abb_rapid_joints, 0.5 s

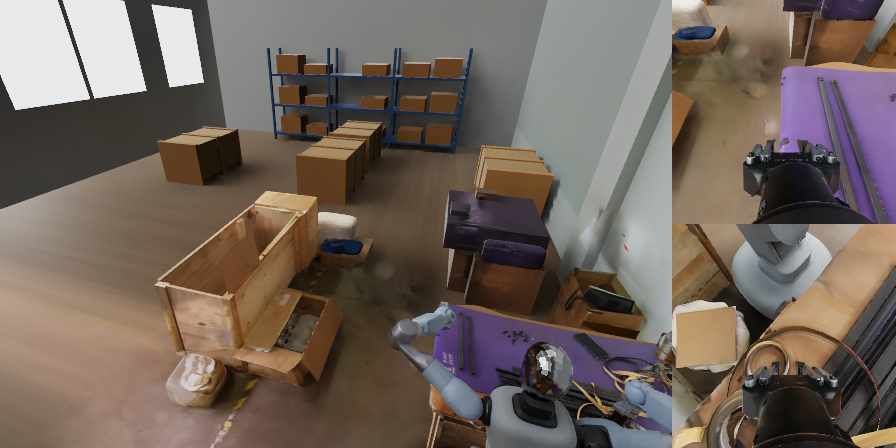R joints -57 -20 5 109 14 33 -66, 260 -419 11, -16 20 -97, 77 64 0, 27. L joints -66 -34 102 -98 -139 31 -39, 623 311 115, 57 -1 -82, 1 -100 1, 42. Camera -922 442 1565, 84 27 -47, 31 -95 0
T_ROB_R: MoveAbsJ [-56.7,-19.7,5.1,108.8,14.4,32.7,-65.8], vmax, fine, tool0;
T_ROB_R: g_MoveTo 27.5;
T_ROB_L: MoveAbsJ [-65.7,-33.7,102.0,-98.1,-139.0,30.6,-38.6], vmax, fine, tool0;
T_ROB_L: g_MoveTo 41.6;

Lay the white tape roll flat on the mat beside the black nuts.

T_ROB_R: MoveAbsJ [-56.9,-19.8,5.5,109.1,14.4,32.0,-66.2], vmax, fine, tool0;
T_ROB_R: g_MoveTo 0.0;
T_ROB_L: g_MoveTo 42.2;
